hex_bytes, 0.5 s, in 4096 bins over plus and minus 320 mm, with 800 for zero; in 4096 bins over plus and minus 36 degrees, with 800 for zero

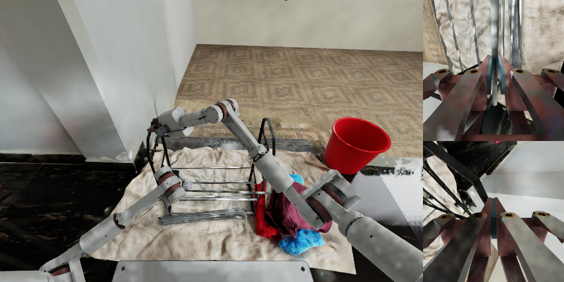R -220 490 550, -71 55 44, -47 -84 29, 0. L -124 743 450, 3 92 39, -3 39 -92, 8. Base. Camera 1051, 0 71 71, 100 0 0

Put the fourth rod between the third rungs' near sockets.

8037FF7FF800800800FFF80976C7E68A6822854FFF800800800
